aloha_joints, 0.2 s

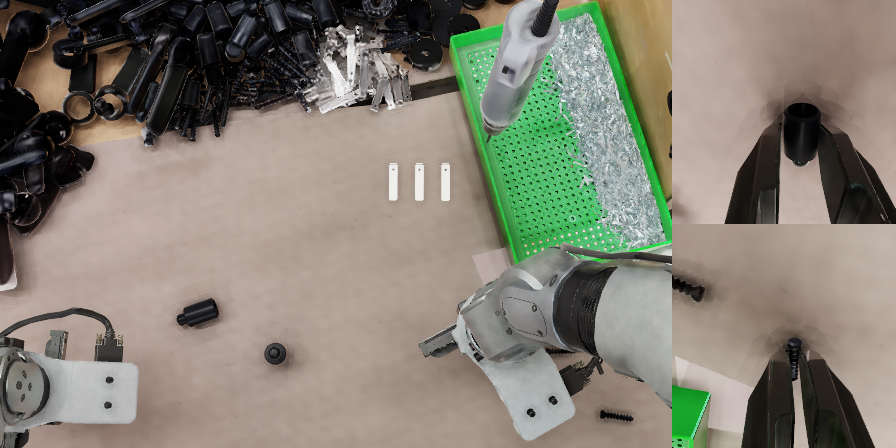R joints -112 -33 126 2 -35 -30 26, 232 -72 12, 0 -1 -100, -50 86 -1, 5. L joints 54 120 16 -10 -27 6 -31, 159 308 14, -1 0 -100, -100 -4 1, 19. Camera 142 8 852, 22 7 -97, 6 -100 -6
[0.942, 2.091, 0.272, -0.167, -0.475, 0.109, -0.549, 0.24, -1.947, -0.573, 2.195, 0.027, -0.605, -0.525, 0.454, 0.06]

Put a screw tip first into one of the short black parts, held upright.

[0.733, 1.870, 0.279, -0.194, -0.372, 0.119, -0.779, 0.00, -1.995, -0.633, 2.174, -0.032, -0.460, -0.504, 0.545, 0.00]
